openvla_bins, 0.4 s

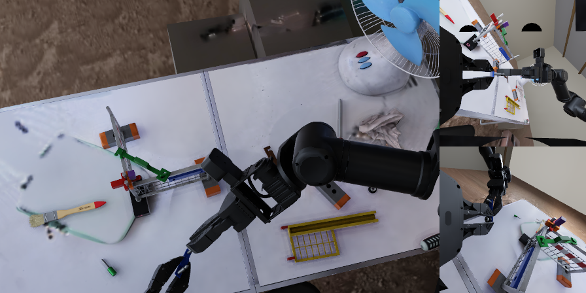R -52 208 992, -63 59 51, 26 -45 85, 19. L -83 254 988, 53 -69 50, 74 66 13, 14. Camera 1112, 0 -34 -94

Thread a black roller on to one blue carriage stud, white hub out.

126 130 131 127 127 128 41 128 128 129 128 128 128 0
